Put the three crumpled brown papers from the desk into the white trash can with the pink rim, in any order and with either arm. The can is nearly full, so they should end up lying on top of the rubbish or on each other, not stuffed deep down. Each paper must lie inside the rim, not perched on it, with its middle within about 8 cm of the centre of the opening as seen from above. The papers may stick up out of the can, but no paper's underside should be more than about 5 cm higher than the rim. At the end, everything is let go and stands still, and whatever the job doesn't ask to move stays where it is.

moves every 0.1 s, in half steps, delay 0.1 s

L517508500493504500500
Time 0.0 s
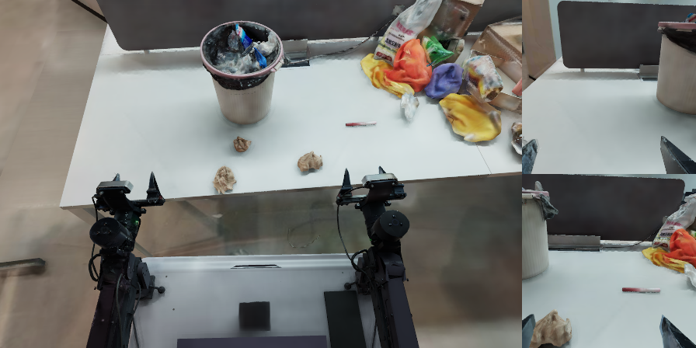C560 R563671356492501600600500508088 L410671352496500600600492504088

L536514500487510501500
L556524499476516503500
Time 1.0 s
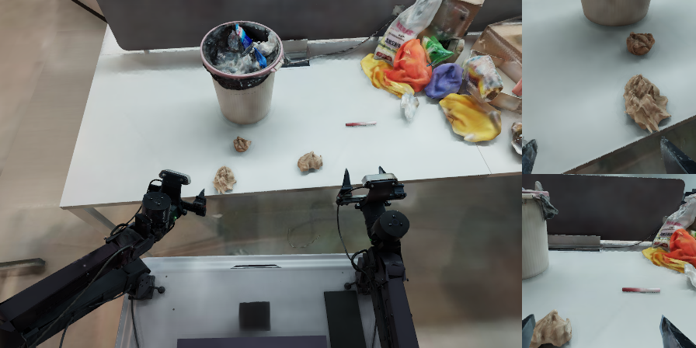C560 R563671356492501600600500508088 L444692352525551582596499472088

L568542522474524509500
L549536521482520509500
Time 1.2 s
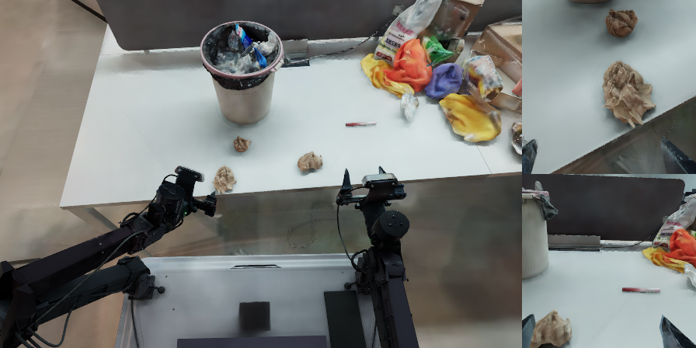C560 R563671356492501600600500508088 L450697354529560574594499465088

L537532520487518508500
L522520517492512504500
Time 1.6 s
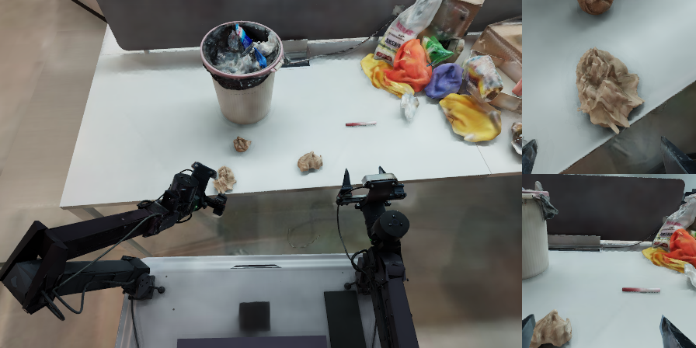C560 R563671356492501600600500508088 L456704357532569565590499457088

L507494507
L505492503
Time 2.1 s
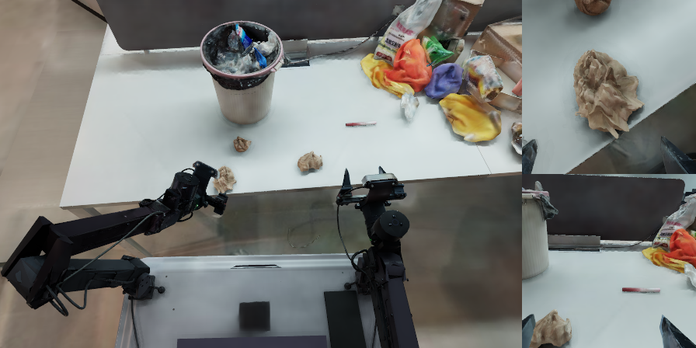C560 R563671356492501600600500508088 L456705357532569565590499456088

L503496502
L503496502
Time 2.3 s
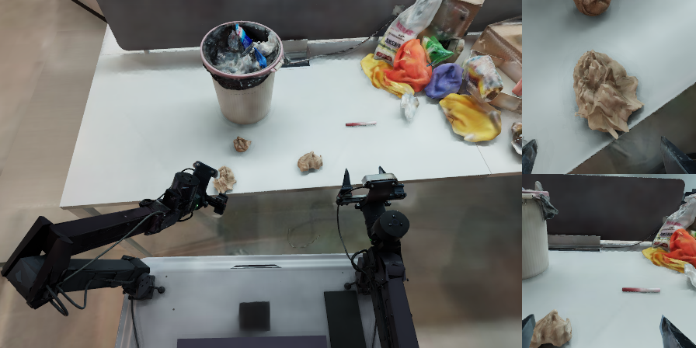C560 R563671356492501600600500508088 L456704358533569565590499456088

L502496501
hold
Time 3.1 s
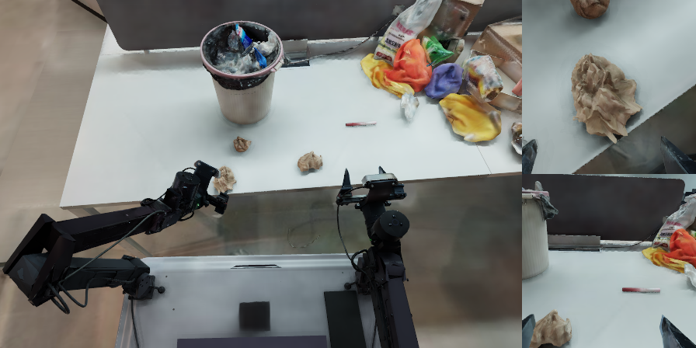C560 R563671356492501600600500508088 L458705359533569565589499455088

L530540542
L528534541
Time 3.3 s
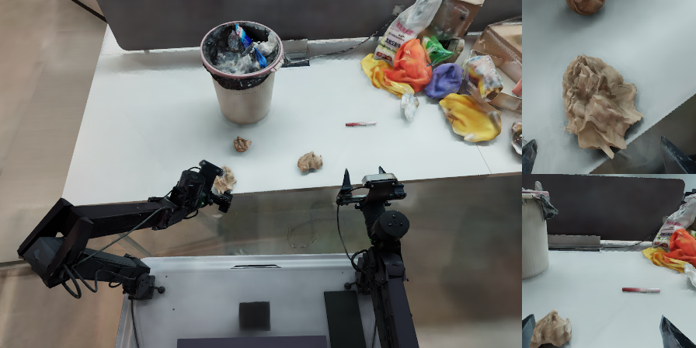C560 R563671356492501600600500508088 L460709361533570564589499455088

L522526535
L514518526
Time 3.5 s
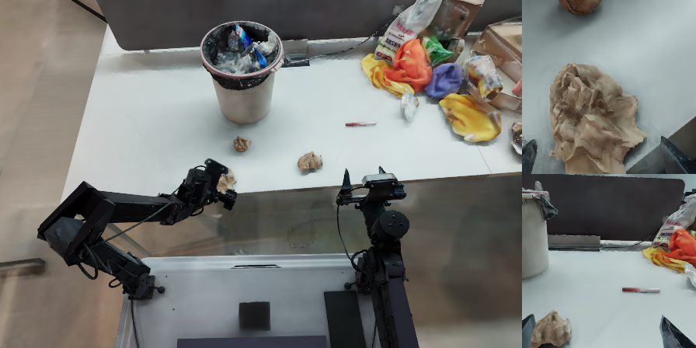C560 R563671356492501600600500508088 L462713365533569564589499455088

L508516520
L504510512
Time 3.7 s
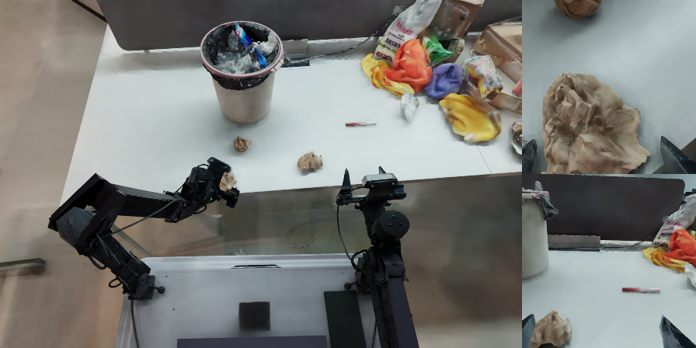C560 R563671356492501600600500508088 L464714367533569565589499455088

L503506507
L499506502499500502494
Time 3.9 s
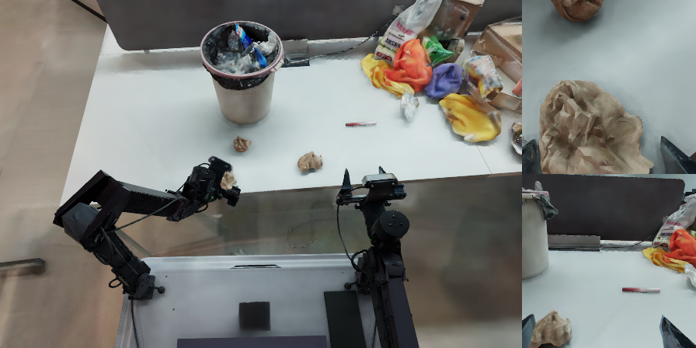C560 R563671356492501600600500508088 L464715369533568565589499455088

L498506499499500502494
L497506498499500502488
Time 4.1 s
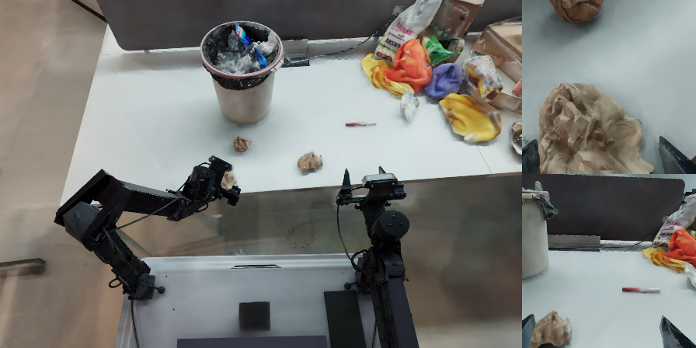C560 R563671356492501600600500508088 L465715369533568565589499455084

L497506498499500502488
L497506498499500502488
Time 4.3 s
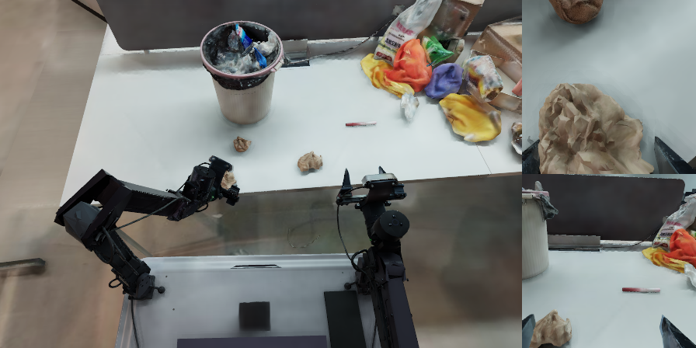C560 R563671356492501600600500508088 L465715369533568566589500455076

L497506498499500502488
L498504496499500502488
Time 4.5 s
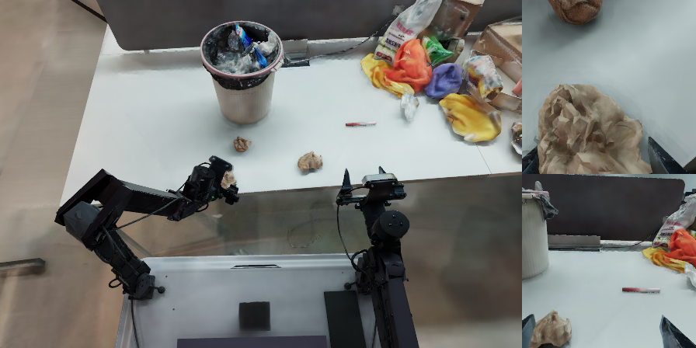C560 R563671356492501600600500508088 L465715369534568566589500455068

L498504496497500501488
L498504496497500501488
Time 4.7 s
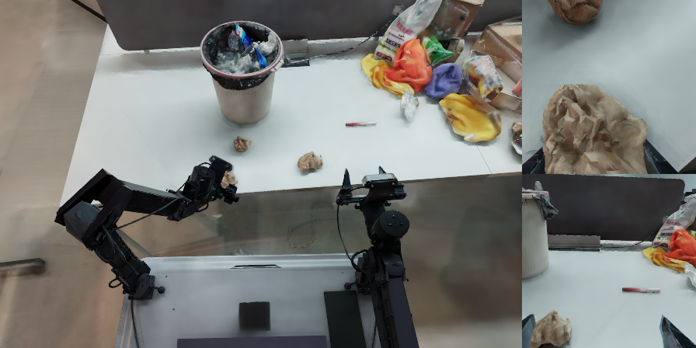C560 R563671356492501600600500508088 L465715369534568566589500455059

L498504496497500501488
L498504496499500502488
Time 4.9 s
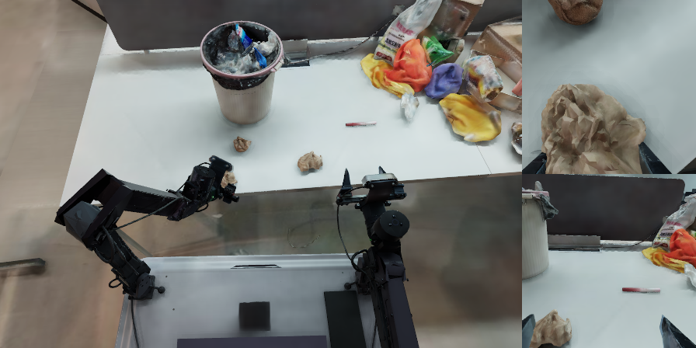C560 R563671356492501600600500508088 L465715369534568566589500455054

L498504496499500502494
L498504496497500501494
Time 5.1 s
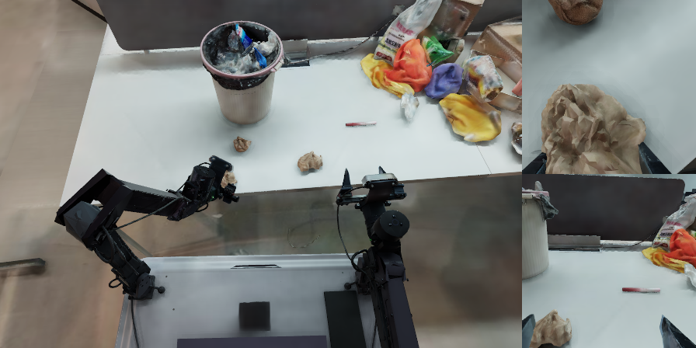C560 R563671356492501600600500508088 L465715369534568566589500455054

L498504496499500502494
L498504496499500502504
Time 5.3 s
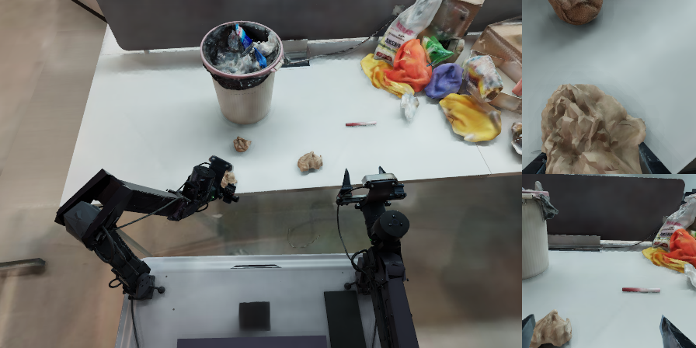C560 R563671356492501600600500508088 L465715369533568566589500455054

L499504497
L499504497
L498504499
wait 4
L498478496501500498500
L498452496504500498500
L501412503511500495500
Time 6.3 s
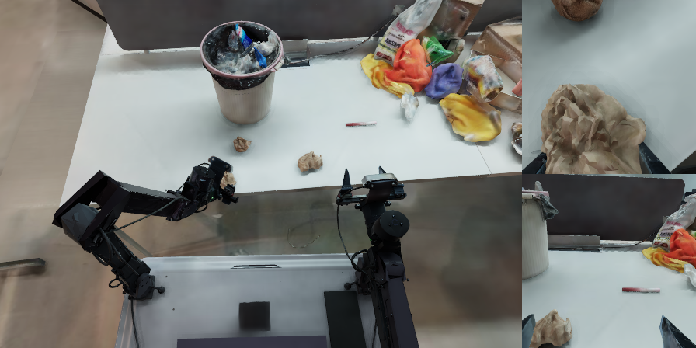C560 R563671356492501600600500508088 L464714367533569564589500455054

L507376519519498489500
L506348533523496487500
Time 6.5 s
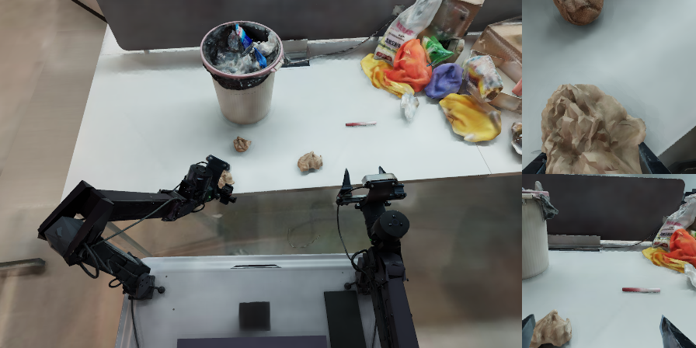C560 R563671356492501600600500508088 L463708366533568565589500455054

L506342538523494487500
L505338547522494489500
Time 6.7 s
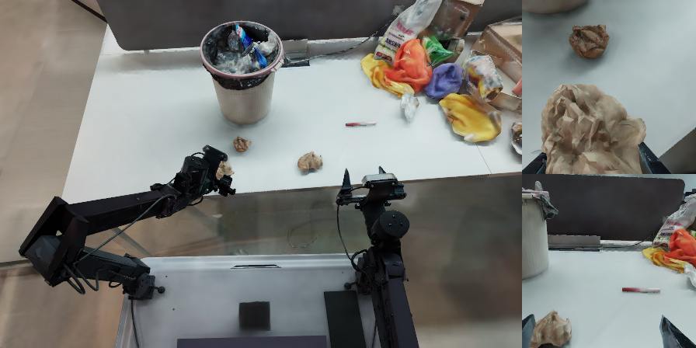C560 R563671356492501600600500508088 L464695369535564569589500455054

L505340554521492490500
L505342561521492490500
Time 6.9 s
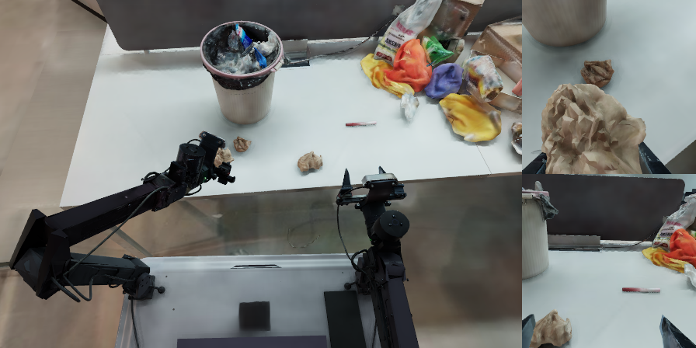C560 R563671356492501600600500508088 L464682373535560572590500457054

L507342565521490490500
L507346575523490491500
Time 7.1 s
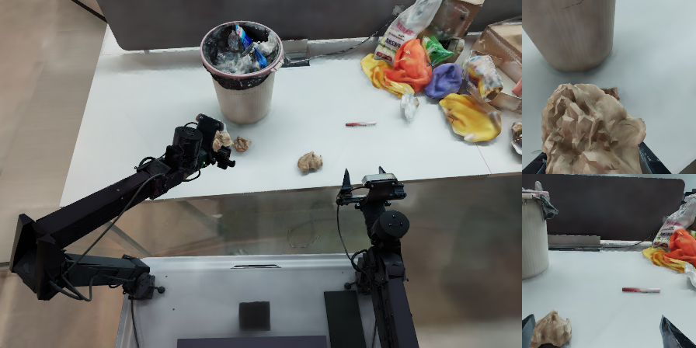C560 R563671356492501600600500508088 L465669378534556575591500459054

L506352581523490491500
L504362594523492491500
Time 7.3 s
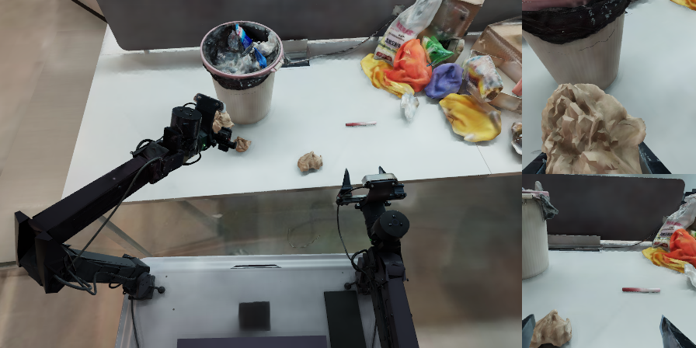C560 R563671356492501600600500508088 L466657385533552579592500461054

L503368603523492491500
L502386618522494489500
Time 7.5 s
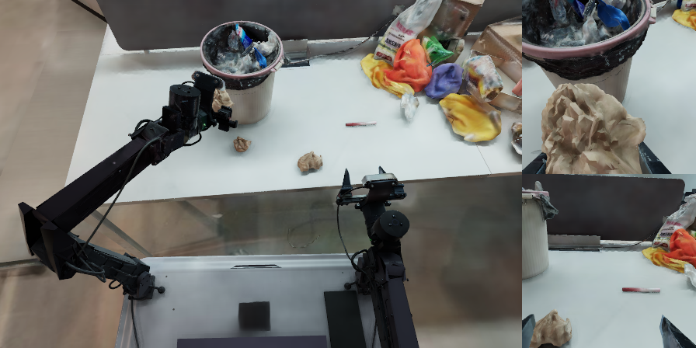C560 R563671356492501600600500508088 L466646394531548582593501464054

L501400626522496489500
L499424637523496491500
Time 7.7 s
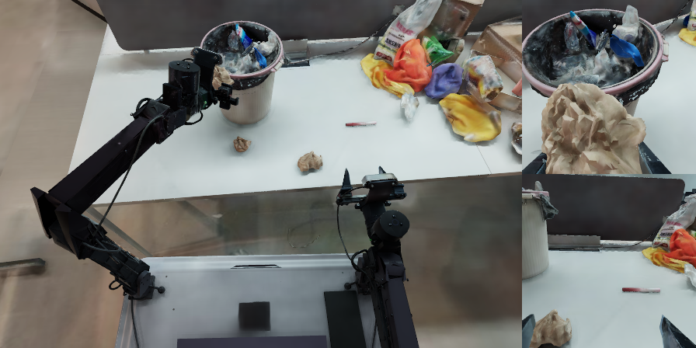C560 R563671356492501600600500508088 L466639405530544585594500466054

L498438641523498491500
L500460643522498493500
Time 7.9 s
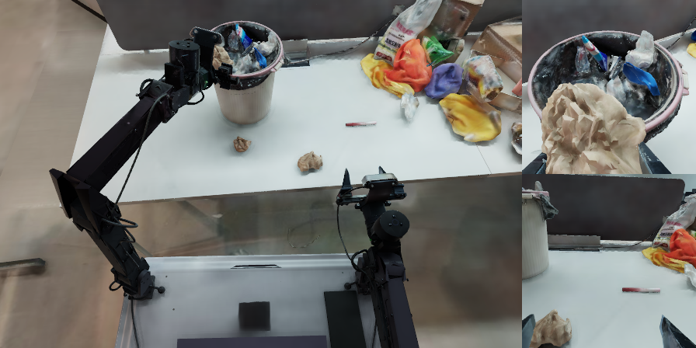C560 R563671356492501600600500508088 L466636418529541587595500468054

L500472643520500492500
L502492622513500495500
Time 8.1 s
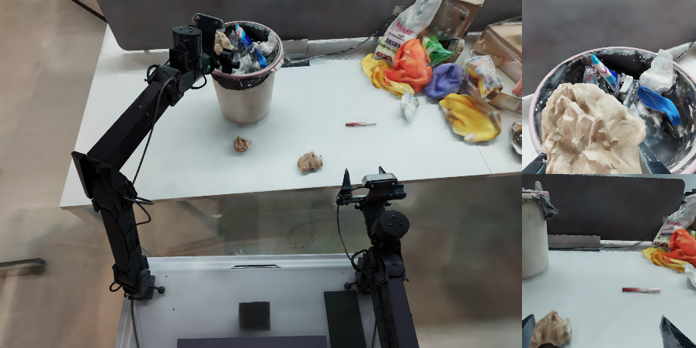C560 R563671356492501600600500508088 L466636432529538588595500469054

L504508602509500497500
L506512567506500499500
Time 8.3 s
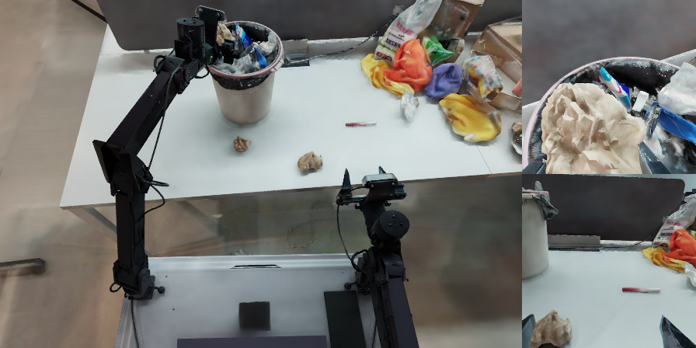C560 R563671356492501600600500508088 L466640444528538588595500470054

L505512547504502498500
L502494526507502497500
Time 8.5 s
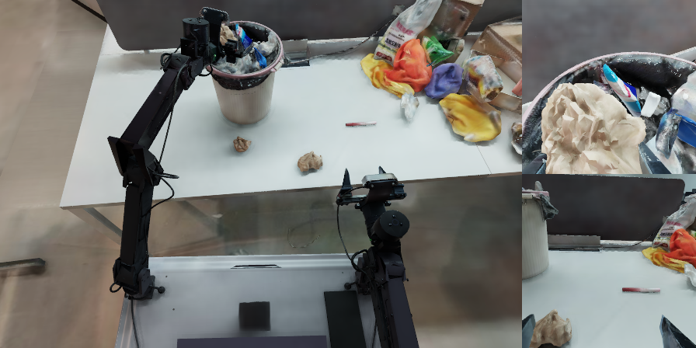C560 R563671356492501600600500508088 L466646449528540587595500470054

L502480516509500497500
L502466508512500496500
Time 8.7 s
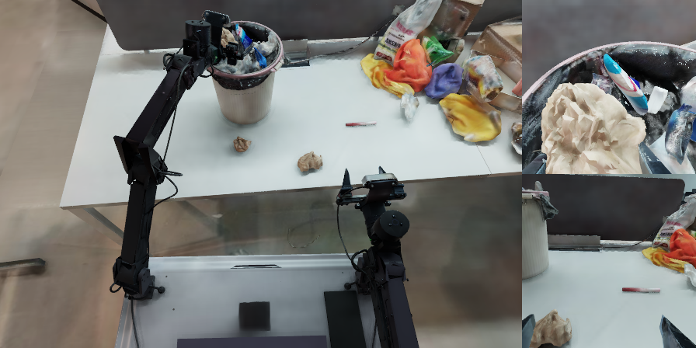C560 R563671356492501600600500508088 L466650451528542586595500469054

L503458507512500496500
L501458506512500496500
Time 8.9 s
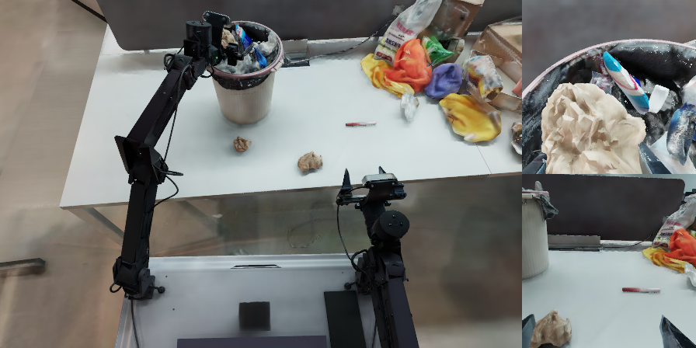C560 R563671356492501600600500508088 L466650452528543586595500469054

L501458506512500496500
L499460504512500496500
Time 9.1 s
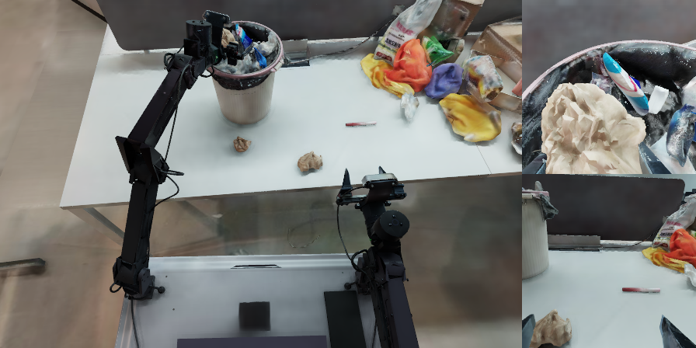C560 R563671356492501600600500508088 L467650452528543586595500469054

L499460504512500496500
L499464504512500496500
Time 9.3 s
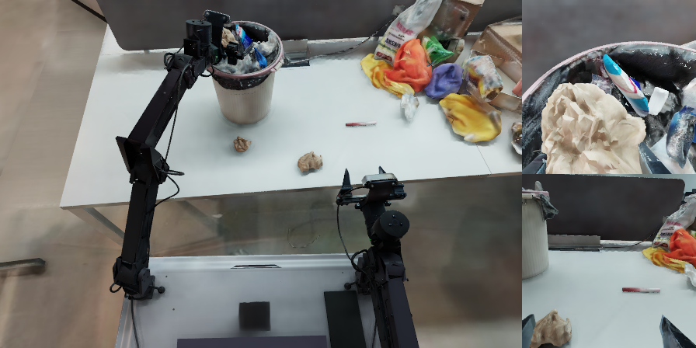C560 R563671356492501600600500508088 L467649452528542586595500469054

L499470502509500497500
L500478500507500497500
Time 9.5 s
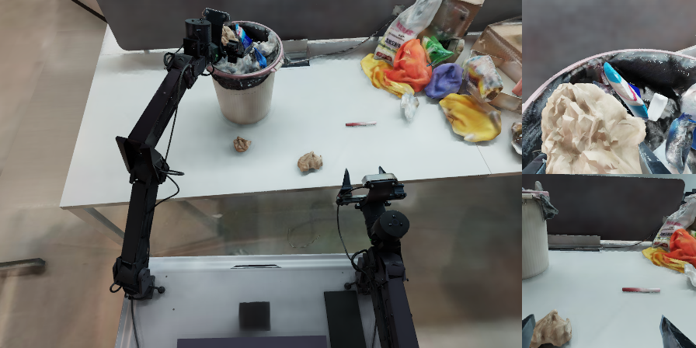C560 R563671356492501600600500508088 L467647452528539587595500469054

L498488499
hold
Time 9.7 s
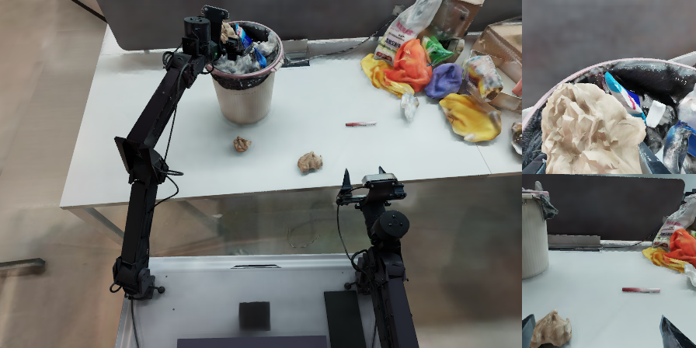C560 R563671356492501600600500508088 L467645452529537588595500469054

hold
hold
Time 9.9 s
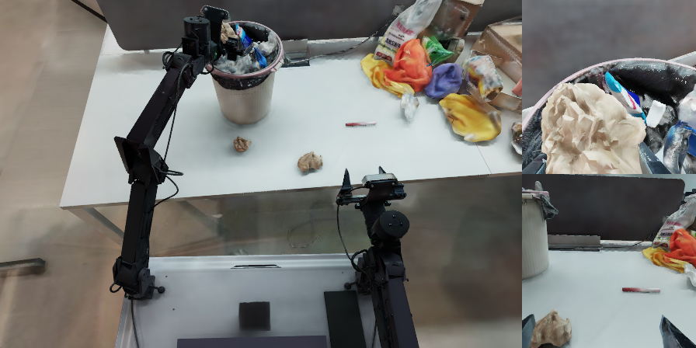C560 R563671356492501600600500508088 L467645452529537588595500469054

hold
hold
hold
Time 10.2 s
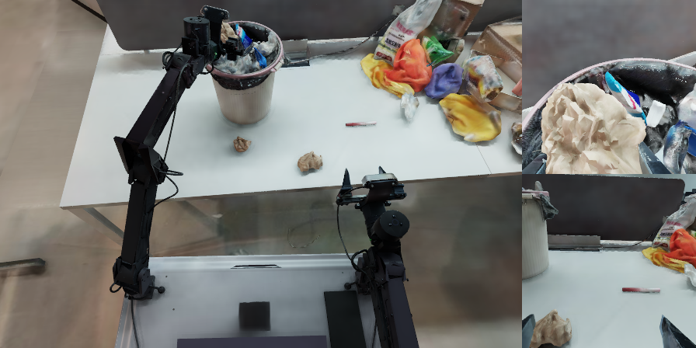C560 R563671356492501600600500508088 L467645452529537588595500469054

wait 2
L500510500
L500520500
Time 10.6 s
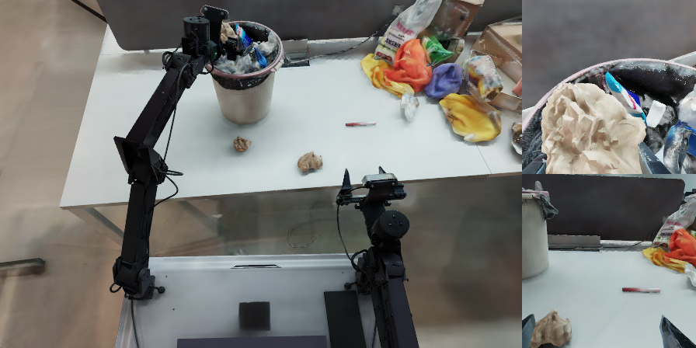C560 R563671356492501600600500508088 L467645452529537588595500469054

L502520501500500500532
L502512501500500500532
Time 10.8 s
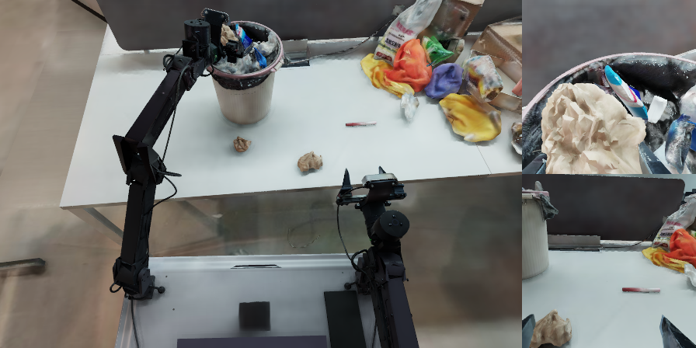C560 R563671356492501600600500508088 L467648452529538588595500469058

L500502500500500500522
hold
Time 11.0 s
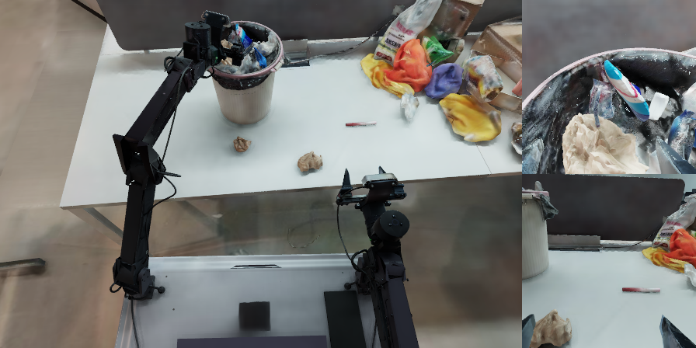C560 R563671356492501600600500508088 L467649452529538588595500469083

hold
hold
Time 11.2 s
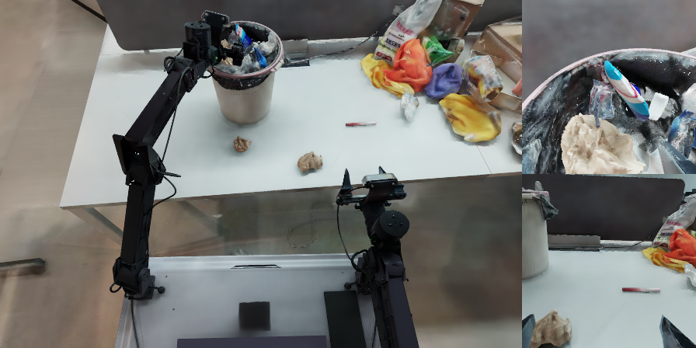C560 R563671356492501600600500508088 L467649452529538588595500469085

L498480484503500499500
L495460468
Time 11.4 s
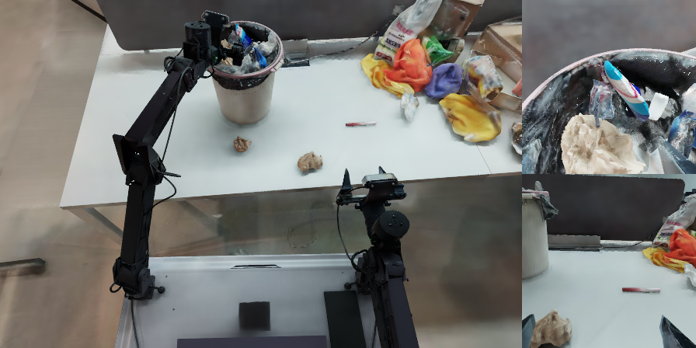C560 R563671356492501600600500508088 L466649452529538588595500469085

L500448432
L507452404
